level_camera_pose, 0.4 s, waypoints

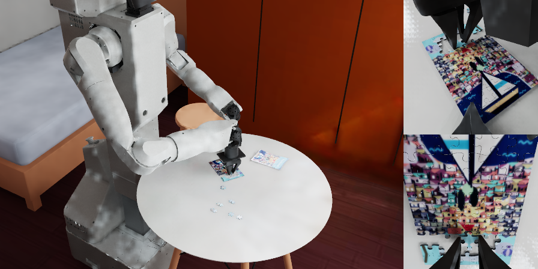R 123 1278 1592, 1 100 0, 91 -1 42, 18. L 119 1277 1701, -13 53 -84, -99 1 16, 0. Camera 1292, 0 56 83, 100 0 0
R531820648501600500591499542018 L530819675487553416401501516000

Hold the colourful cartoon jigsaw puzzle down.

R532817646501600500591499542013 L530821676488554417401500514000
